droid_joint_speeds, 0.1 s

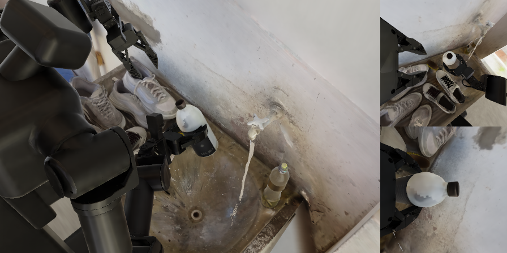R joints 10 -24 41 -112 6 22 -32, 431 -69 146, 96 11 -27, 22 -88 42, 92. L joints -26 54 -28 -141 -20 34 -82, 380 117 314, 23 -43 -87, -84 35 -40, 55. Camera -73 -573 1137, 39 42 -82, 73 -68 0

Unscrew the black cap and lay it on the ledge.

[0.00, 0.00, 0.00, 0.00, 0.00, 0.00, 0.00, 0.50, -0.58, -0.30, -0.54, 0.29, -0.21, -0.48, -0.30, 0.47]
